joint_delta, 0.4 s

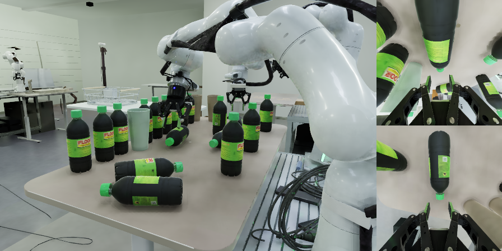R joints 30 -9 -38 -137 -3 129 -109, 468 -476 90, -2 8 -100, 97 23 0, 55. L joints -27 45 -16 -62 29 83 38, 586 94 92, -8 46 -88, -99 -17 0, 56. Camera 98 962 315, 42 -88 -22, -90 -43 1

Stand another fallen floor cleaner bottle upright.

R505530493485524540481501 L514482505432498549490501
